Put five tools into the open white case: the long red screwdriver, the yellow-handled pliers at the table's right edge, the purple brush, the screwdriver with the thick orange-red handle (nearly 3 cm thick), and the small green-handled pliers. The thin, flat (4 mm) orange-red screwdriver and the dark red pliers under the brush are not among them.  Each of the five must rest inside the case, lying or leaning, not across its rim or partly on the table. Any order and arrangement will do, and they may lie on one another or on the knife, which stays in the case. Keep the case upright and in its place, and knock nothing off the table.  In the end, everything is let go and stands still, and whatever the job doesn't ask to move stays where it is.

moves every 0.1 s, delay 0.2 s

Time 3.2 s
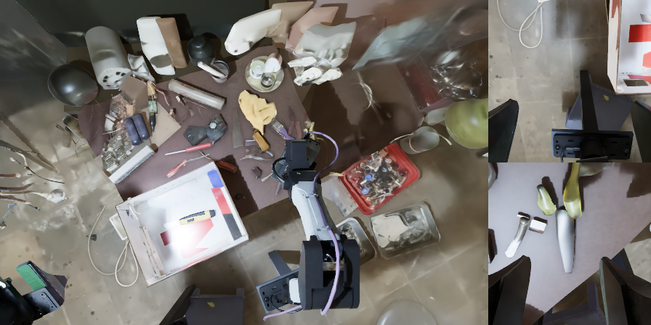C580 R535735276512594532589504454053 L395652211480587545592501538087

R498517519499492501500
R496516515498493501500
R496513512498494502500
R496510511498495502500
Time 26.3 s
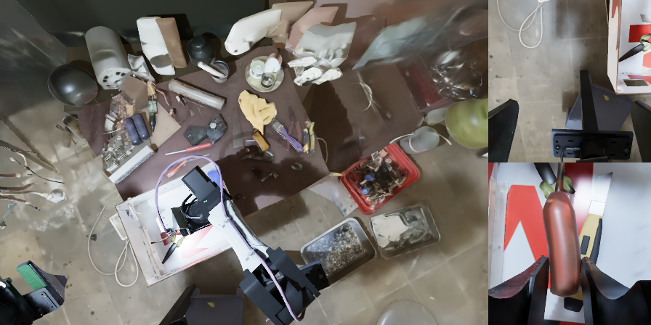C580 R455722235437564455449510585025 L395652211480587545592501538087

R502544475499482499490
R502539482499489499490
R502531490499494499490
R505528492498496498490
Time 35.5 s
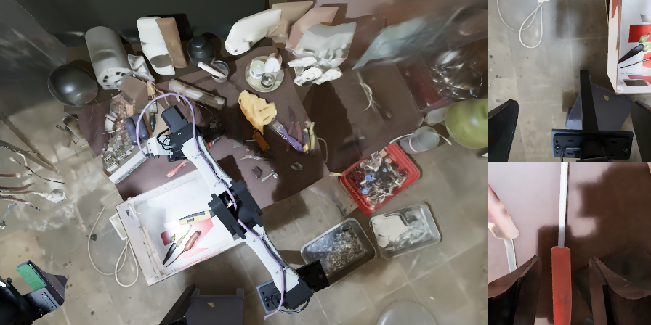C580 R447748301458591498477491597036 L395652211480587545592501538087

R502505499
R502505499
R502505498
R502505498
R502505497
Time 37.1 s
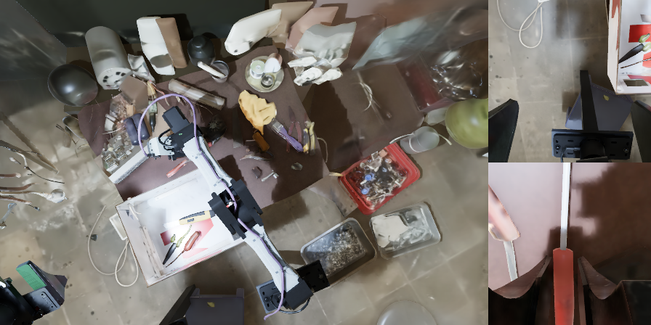C580 R447750301458591498477492597016 L395652211480587545592501538087

R499499500500499500487
R499498501501499501487
hold
hold
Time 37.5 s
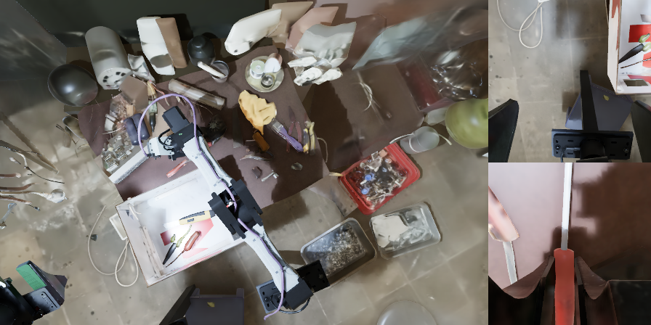C580 R447750301458591498477492597014 L395652211480587545592501538087

R500495500
R499491500
R498481502502501501490
R496471504504501503490
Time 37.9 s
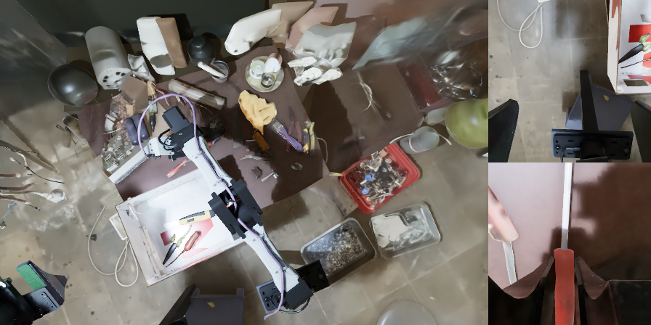C580 R447750301458591497476492597014 L395652211480587545592501538087

R498450500505501503490
R500429494506500504490
R503405486506500504490
R504386481506499504490
R506385472505498503490
R509396460503497502490
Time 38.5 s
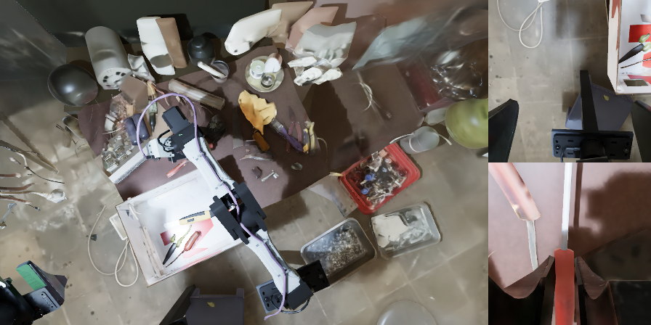C580 R449739298458591497476492597014 L395652211480587545592501538087

R510424454
R509446454498497498490
R506466469
R505478482
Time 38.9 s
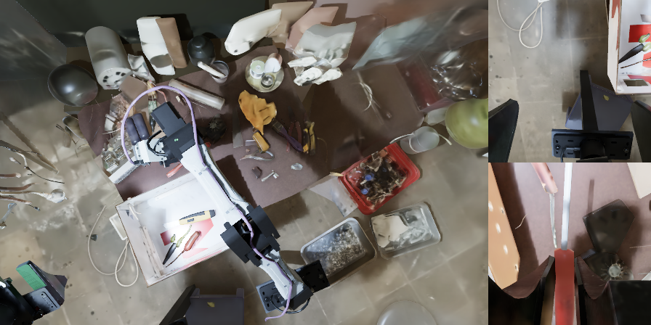C580 R451711290455589500474487596014 L395652211480587545592501538087

R505481490
R504480493
R503480494
R502480494
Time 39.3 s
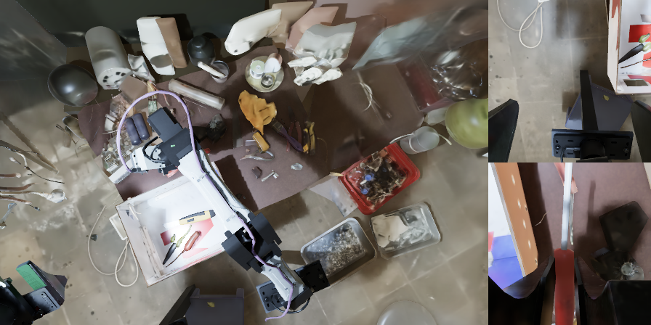C580 R451709285457590497472490595014 L395652211480587545592501538087

R502480495503501501490
R501482497503501501490
R500488499
R500498500
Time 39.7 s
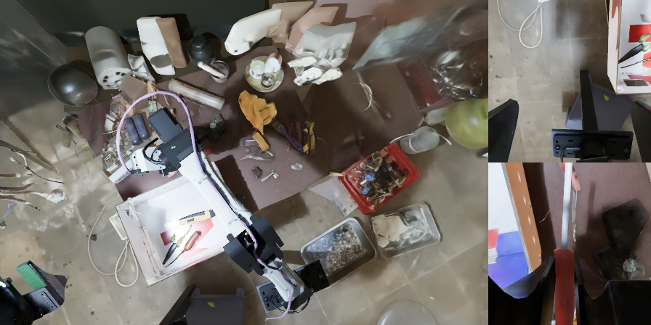C580 R452706284457590497472489595014 L395652211480587545592501538087

R501504501
R501505502
R501505502
R500505502
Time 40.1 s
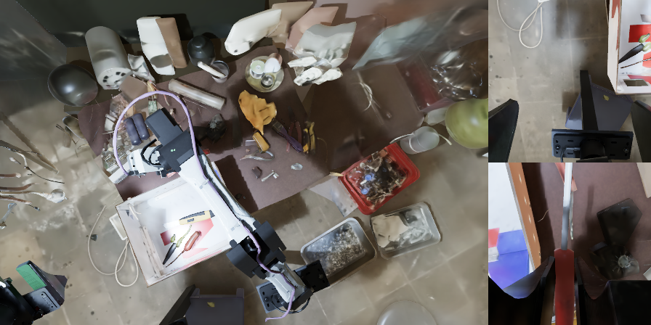C580 R452703284456590499472488595014 L395652211480587545592501538087

R500505501
R500504501
R499504501
R499504501
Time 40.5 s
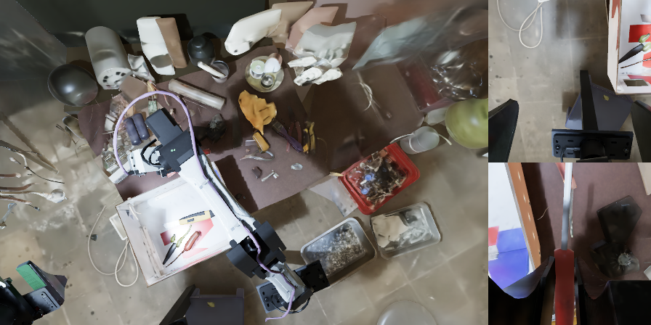C580 R452703284456590499473487595014 L395652211480587545592501538087

R499504500
R498503492
R498502483
R497502464
R495492452501500502490
R493492450504499505490
R491499455506499507490
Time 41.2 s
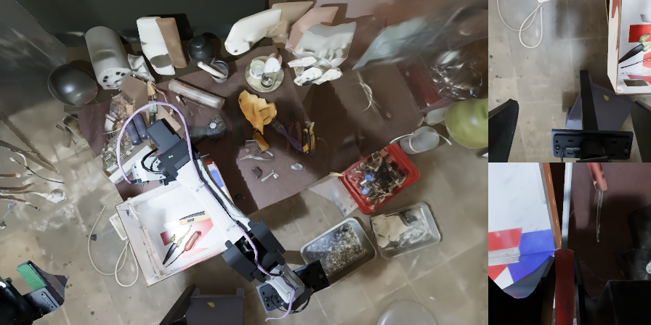C580 R454711274463592492471497596014 L395652211480587545592501538087

R495524469505500507490
R498546481504500505490
R498555496505501506490
R496554505506501507490
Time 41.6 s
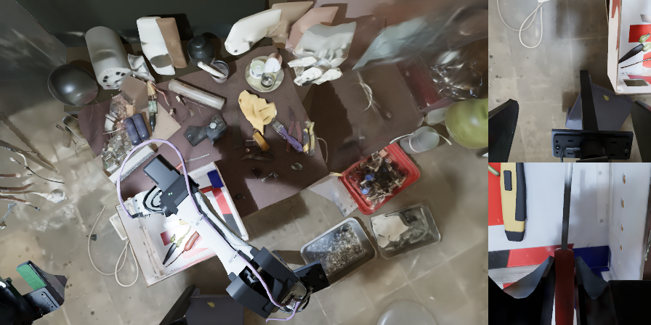C580 R454714257463592490468498595014 L395652211480587545592501538087

R493548513507501508490
R493548515506501507490
R494544513504500505490
R495538512504500504490
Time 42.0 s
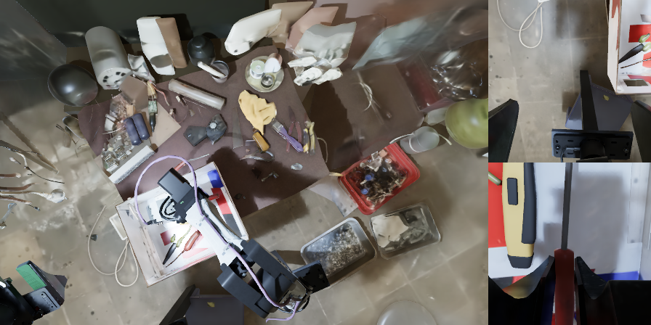C580 R457734252463592490467497595014 L395652211480587545592501538087

R495527512504500504490
R496521510503500504490
R498513509503500504490
R499509508502500503490
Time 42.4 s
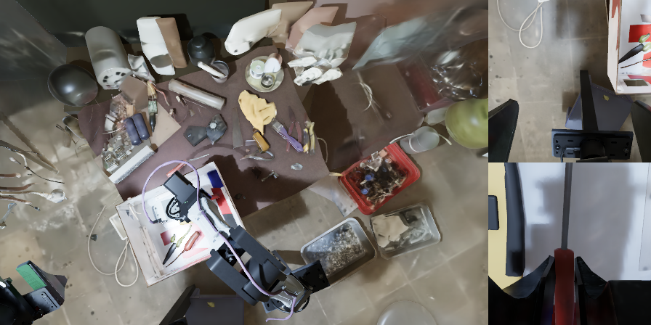C580 R456745253461592491468496594014 L395652211480587545592501538087

R501506506
R501506506
R502506505
R502506504
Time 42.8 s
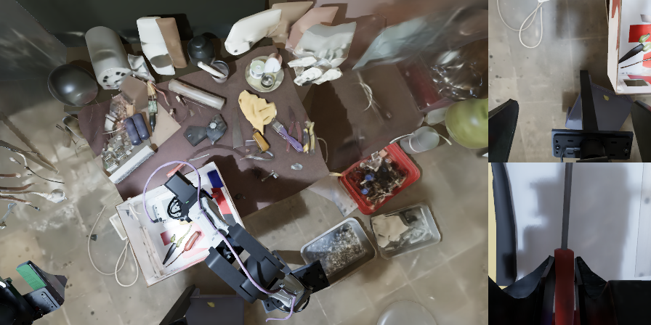C580 R455747254460591492468494594014 L395652211480587545592501538087

R502505503
R501503501
hold
hold
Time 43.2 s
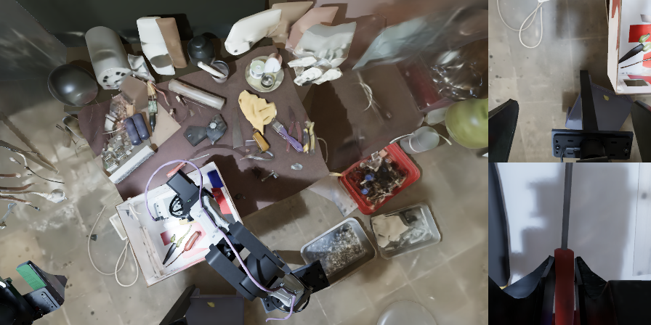C580 R456748255459591493469493595014 L395652211480587545592501538087

hold
hold
hold
hold
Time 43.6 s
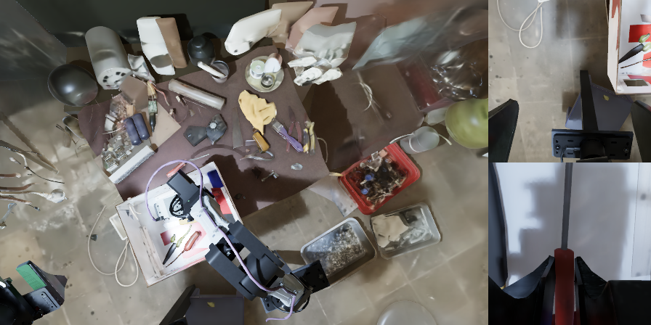C580 R456748255459591494468492594014 L395652211480587545592501538087

R500500499500500500522
R500500499500501500522
R500500499500501500519
hold
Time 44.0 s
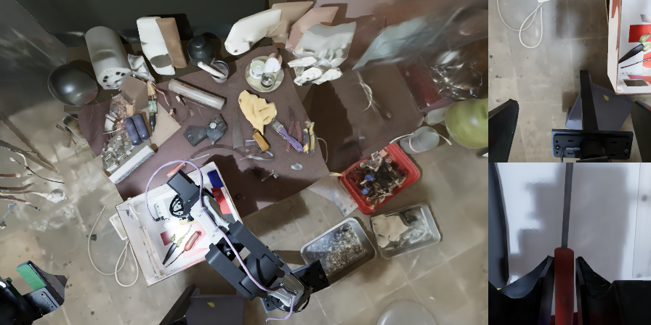C580 R456748255459591493468492594016 L395652211480587545592501538087

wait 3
R499494501
R498488501501500501500
R496478503503500503500
R495468504504500504500
R498447507505502505500
R501429510505504505500
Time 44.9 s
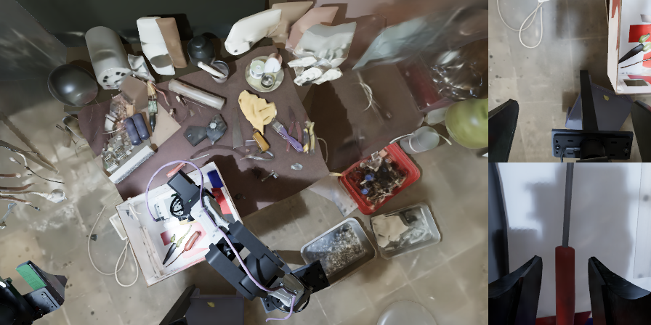C580 R456748255458591493468492594035 L395652211480587545592501538087

R511416514503509503500
R520411519501514501500
R533416526499520499500
R546424529498523497500
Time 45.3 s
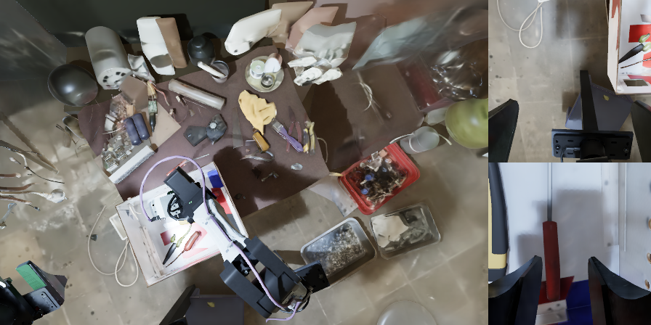C580 R455734257454589498470487595035 L395652211480587545592501538087

R560442532496526495500
R568456533495527493500
R572470535495528493500
R572477536496528494500
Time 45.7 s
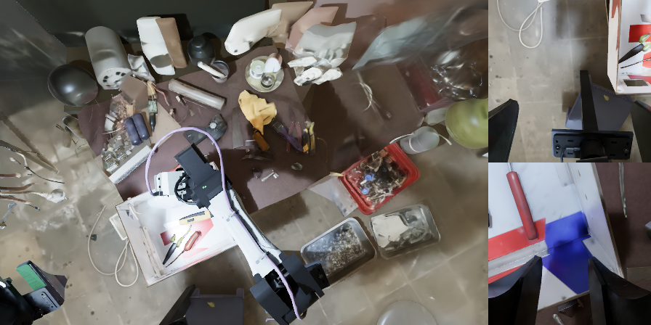C580 R468711270454588508495488599035 L395652211480587545592501538087

R570482538497529494500
R569486539497529494500
R568490541497529494500
R568497540495528494500
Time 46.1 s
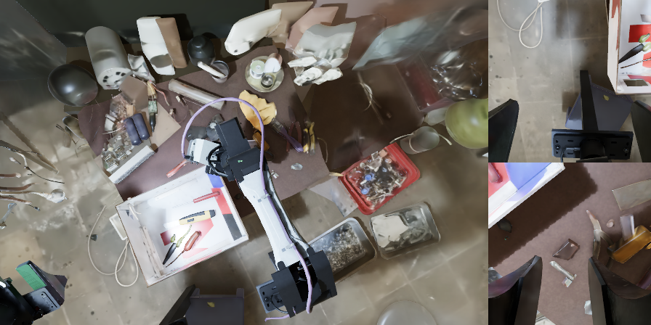C580 R490706283461590517525492597035 L395652211480587545592501538087

R569501540494527494500
R569503539494526495500
R568511538495524495500
R567518535494522495500
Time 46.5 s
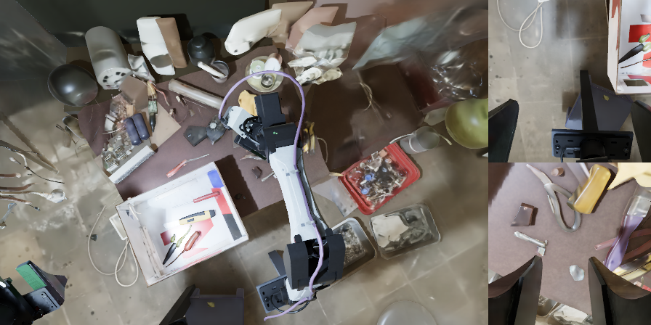C580 R512706298470592525552494585035 L395652211480587545592501538087

R558535529495517495500
R550547525495514496500
R534552516497508496500
R521550517501505497500
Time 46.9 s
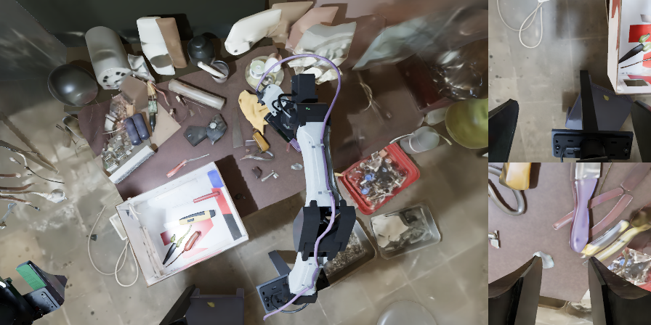C580 R532715309477594526569497572035 L395652211480587545592501538087

R512537515504502497500
R508530511504501497500
R506519509503501497500
R506511507502501497500
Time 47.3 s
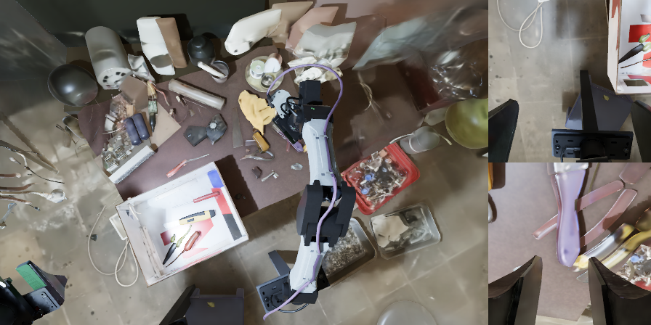C580 R538729311479595523573499569035 L395652211480587545592501538087

R506505505501501497500
R506504503500501497500
R506504501
R506504501
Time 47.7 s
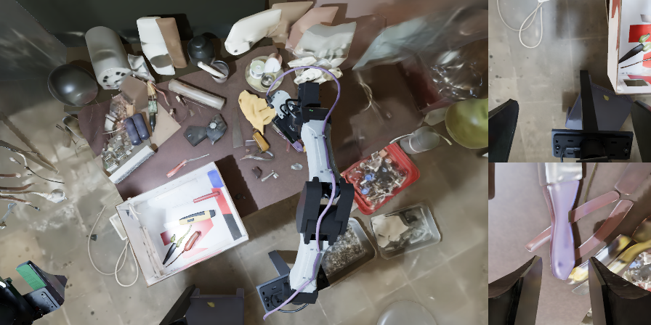C580 R538733313479594526573497569035 L395652211480587545592501538087

R505503501
R504500502
R503498502
R502497503
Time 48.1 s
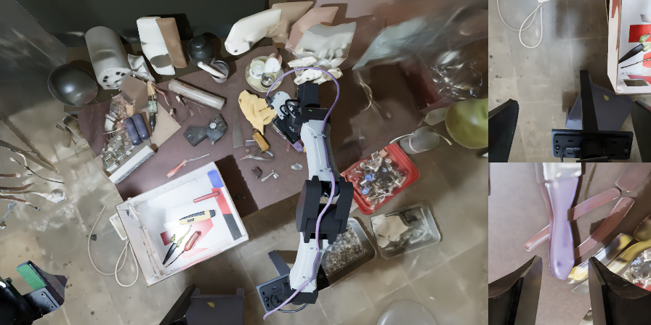C580 R539735313481595525573497568035 L395652211480587545592501538087

R501497503
R501497503
R500498501
hold
